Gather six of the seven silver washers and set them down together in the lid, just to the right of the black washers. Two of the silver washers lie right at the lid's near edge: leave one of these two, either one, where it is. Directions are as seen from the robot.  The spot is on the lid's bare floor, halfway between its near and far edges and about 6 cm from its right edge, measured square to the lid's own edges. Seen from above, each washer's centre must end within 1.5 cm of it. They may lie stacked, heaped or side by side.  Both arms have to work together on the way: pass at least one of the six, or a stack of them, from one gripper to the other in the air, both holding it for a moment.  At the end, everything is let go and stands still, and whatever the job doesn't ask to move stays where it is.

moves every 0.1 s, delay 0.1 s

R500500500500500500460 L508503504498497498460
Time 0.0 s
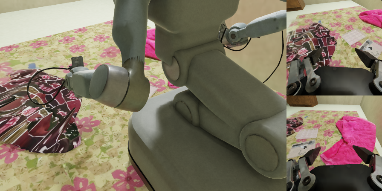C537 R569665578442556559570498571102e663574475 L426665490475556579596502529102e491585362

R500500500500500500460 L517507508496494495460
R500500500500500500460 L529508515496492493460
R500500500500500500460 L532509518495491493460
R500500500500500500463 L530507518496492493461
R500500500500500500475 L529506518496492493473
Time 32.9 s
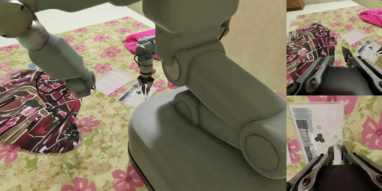C537 R504718535501600500588499453017e589616537 L426665490475556579596502529024e424547385

R499500498
R499500498
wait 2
R500503498
R500506497
R500506498
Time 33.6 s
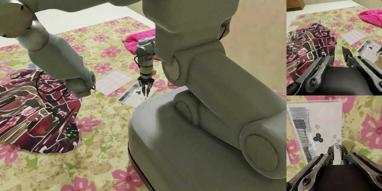C537 R504719534501600500588499452017e589616537 L426665490475556579596502529024e424547385

R500505499
R500504499
R500503499
R500503499
R500503499
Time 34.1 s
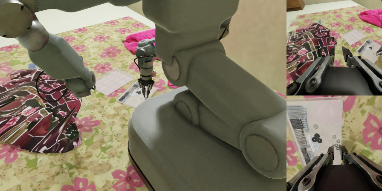C537 R504721534501600500588499452017e589617536 L426665490475556579596502529024e424547385

R500502498499499500491
R500501498499499500491
R501501498499500500494
hold
hold
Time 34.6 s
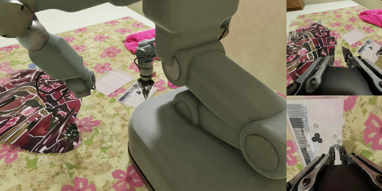C537 R504721534501600500588499452012e589617536 L426665490475556579596502529024e424547385

hold
R500496500
R498492502
R495488510500496500500
R493486518501493501500
R493489529501490501500
R493493531501489500500
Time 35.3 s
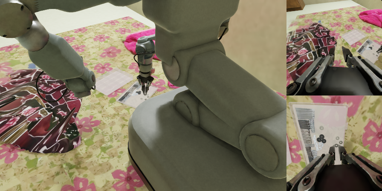C537 R502718538501600499591499459012e588615539 L426665490475556579596502529024e424547385

R494496529501492500500
R496500522500493500500
R496502518501494500500
R496502516501495500500e491492511
R496502512500495500500e492492511
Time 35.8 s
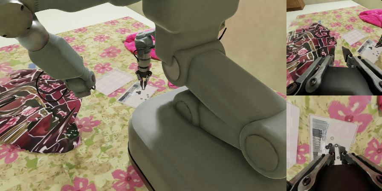C537 R500717549501600499596499472012e585611544 L426665490475556579596502529024e424547385

R497501513501496499500
R498501511501497500500
R497500507
R499503506500498500500
R498505505500497500500
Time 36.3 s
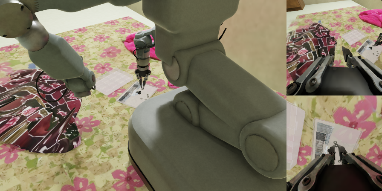C537 R499718554501600499598499478012e583609547 L426665490475556579596502529024e424547385

R498505504500497500500
R498502502
R499500502
R498499501
R498498501
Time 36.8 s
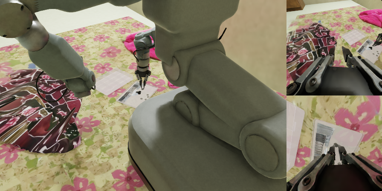C537 R499720555501600499598499481012e582609547 L426665490475556579596502529024e424547385

R498498501
R498499501
R498499500
R498499500
R498499500
R498499500
R498499501
R498499501
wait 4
R500500500501500500510
R500500500501500500510
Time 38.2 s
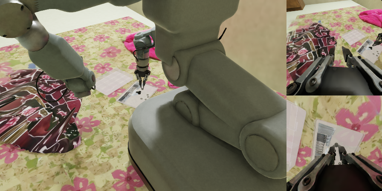C537 R499720555501600500598499481013e581609547 L426665490475556579596502529024e424547385

R500500499500500500507
hold
hold
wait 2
R500497500
R500495500
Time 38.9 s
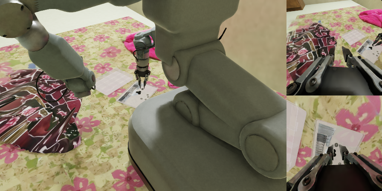C537 R499720555501600500598499481020e582609548 L426665490475556579596502529024e424547385

R501492497500495500500
R504491495500490500500
R507494489500485500500
R509496486501482500500
R509498483501481500500
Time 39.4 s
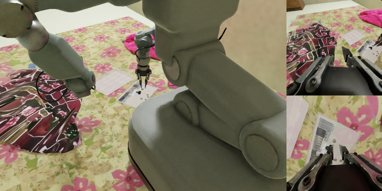C537 R501717551501600500600499497020e584607549 L426665490475556579596502529024e424547385

R508499484500483500500
R506499490500489500500
R505500494500491500500
R504501494500491501500
R505502494501492500500
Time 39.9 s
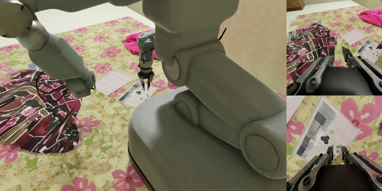C537 R504717545501600500598499521020e587606551 L426665490475556579596502529024e424547385

R505502494501493500500
R503501495500494500500
R503502497500494500500
R502504498501493500500
R503504497500494500500
